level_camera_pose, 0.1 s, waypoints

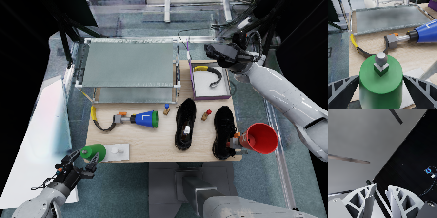R 123 324 278, -76 -63 -17, -59 57 57, 21. L -321 670 28, 19 64 74, 97 0 -24, 63. Camera 792, 0 95 32, 100 0 0
R531581320424437483441557557021 L420667257519564574597500476063

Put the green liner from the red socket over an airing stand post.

R531581320424437483441557557022 L420669257519564574597500476078
